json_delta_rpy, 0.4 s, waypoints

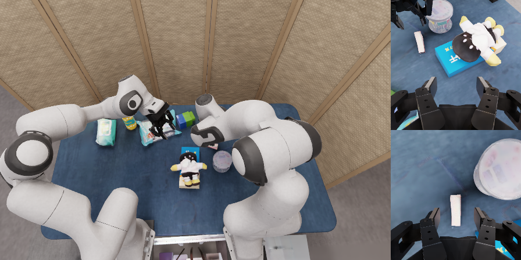R 431 -146 102, -6 -19 -98, -94 34 -1, 50. L 439 80 180, -36 -47 -81, -83 56 4, 58. Camera -101 -17 1158, 49 -3 -87, -5 -100 1

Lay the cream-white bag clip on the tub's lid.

{"right": {"position": {"x": 3.3, "y": -1.0, "z": 0.4}, "rotation": {"roll": -0.4, "pitch": 0.5, "yaw": -0.1}}, "left": {"position": {"x": -4.6, "y": 3.9, "z": -0.8}, "rotation": {"roll": 1.6, "pitch": -0.2, "yaw": -0.3}}}
